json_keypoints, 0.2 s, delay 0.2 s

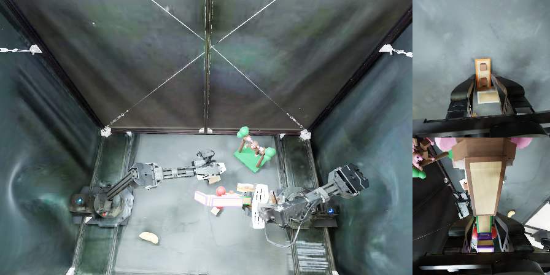R -29 -150 325, 38 33 -86, -92 10 -37, 31. L 171 -20 17, 24 9 -97, 35 -94 0, 30. Camera -223 8 1241, 45 -1 -89, 1 -100 2
{"right": {"points": [-75.5, -190.0, 427.8, -6.0, -152.4, 334.0, -52.9, -147.4, 315.0]}, "left": {"points": [142.1, -31.2, 132.8, 179.7, -44.0, 16.8, 162.1, 3.3, 16.8]}}

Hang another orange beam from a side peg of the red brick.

{"right": {"points": [-75.7, -190.0, 427.8, -20.4, -150.9, 328.2, -38.9, -148.9, 320.7]}, "left": {"points": [151.6, -27.8, 164.5, 188.1, -31.1, 49.8, 181.7, -12.2, 48.9]}}
